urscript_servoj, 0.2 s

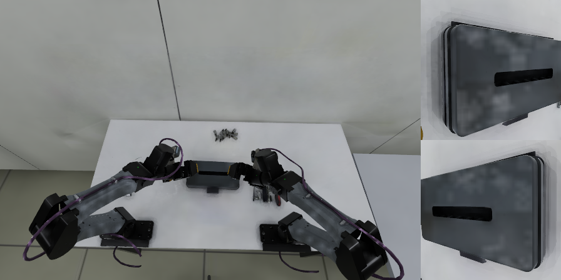R joints 32 57 31 -25 -16 47, 204 -130 108, 36 55 -75, -4 -80 -60, 93. L joints -39 66 35 -20 13 -49, 211 92 109, 34 -56 -76, -1 -81 59, 93. Camera -136 -11 947, 51 1 -86, 3 -100 1
servoj([0.5543, 1.0019, 0.5367, -0.4351, -0.2790, 0.8195]) # right
rq_move(0) # right
servoj([-0.6763, 1.1502, 0.6167, -0.3541, 0.2287, -0.8634]) # left
rq_move(0) # left

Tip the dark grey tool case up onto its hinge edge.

servoj([0.5759, 1.0154, 0.5046, -0.3478, -0.2578, 0.8436]) # right
servoj([-0.6987, 1.1739, 0.5876, -0.2743, 0.2133, -0.8849]) # left
